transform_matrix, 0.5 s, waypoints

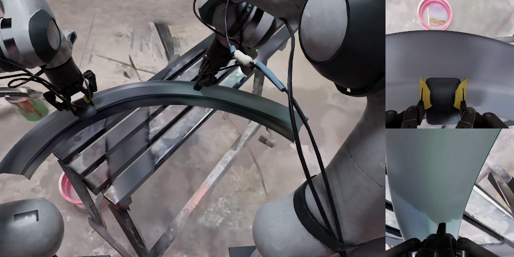R 518 -109 1005, -5 44 -90, -100 0 6, 0. L 433 237 1011, 1 -11 -99, 60 -80 9, 52. Camera -132 -25 1602, 62 -7 -78, -7 -100 4
right matrix: -0.021 -0.998 -0.054 0.518 -0.900 -0.004 0.435 -0.109 -0.435 0.058 -0.899 1.005; gripper: 0.000
left matrix: 0.803 0.596 0.007 0.433 0.593 -0.798 -0.108 0.237 -0.059 0.090 -0.994 1.011; gripper: 0.052

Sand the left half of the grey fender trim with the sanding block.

right matrix: -0.011 -0.997 -0.075 0.513 -0.905 -0.022 0.425 -0.115 -0.425 0.072 -0.902 0.988
left matrix: 0.804 0.595 0.000 0.435 0.592 -0.799 -0.108 0.235 -0.064 0.087 -0.994 1.010; gripper: 0.011
